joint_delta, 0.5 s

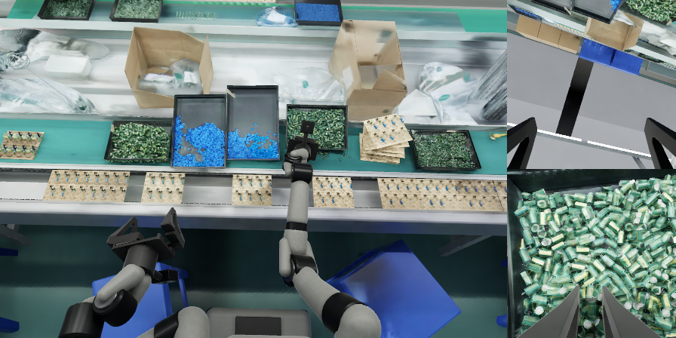R joints -22 -28 13 -81 -21 46 6, 712 -134 41, 85 -14 -50, -17 -99 0, 18. L joints 32 75 126 -135 21 -46 -84, 277 255 380, 93 3 -37, -15 94 -30, 90. Camera 42 46 1064, 47 0 -88, 3 -100 2

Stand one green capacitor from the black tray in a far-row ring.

R501498502503499497502491 L500500500500500500500499
